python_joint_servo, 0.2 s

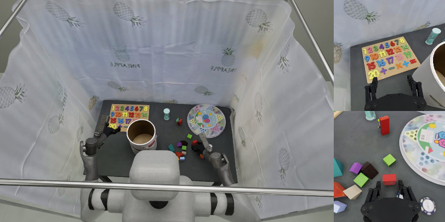R joints -8 38 -19 -96 26 27 12, 440 -212 39, 65 38 -66, 50 -87 0, 44. L joints 7 24 -18 -116 -8 57 -32, 471 329 211, 79 -20 -58, -25 -97 -1, 72. Camera -121 -33 1366, 53 2 -85, 4 -100 0
right.servo_j([-0.137, 0.672, -0.324, -1.670, 0.461, 0.470, 0.201])
right.gripper.move(0.044)
left.servo_j([0.125, 0.427, -0.315, -2.032, -0.147, 0.989, -0.563])
left.gripper.move(0.072)

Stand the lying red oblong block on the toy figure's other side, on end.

right.servo_j([-0.056, 0.681, -0.340, -1.721, 0.475, 0.662, 0.197])
right.gripper.move(0.041)
